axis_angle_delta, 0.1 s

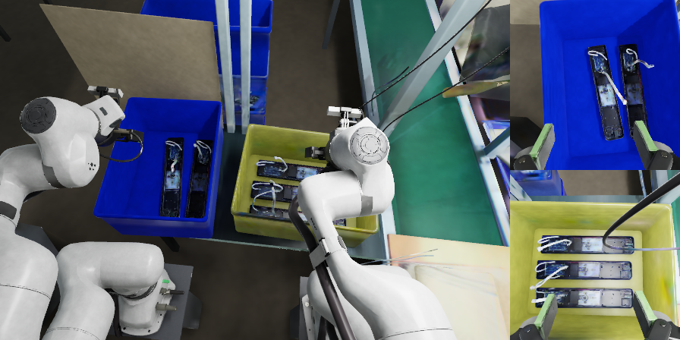R 348 -234 389, 47 -1 -88, 1 -100 1, 82. L 350 362 387, 47 -2 -88, 0 -100 2, 84. Camera -134 -47 1148, 48 2 -88, 9 -100 2

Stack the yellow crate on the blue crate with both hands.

right position: -1.8 1.0 -0.5; rotation: 0.22 0.21 -0.95 6.0; gripper: 6.0
left position: 1.7 -3.8 -0.3; rotation: 0.07 0.04 -1.00 5.6; gripper: 6.0
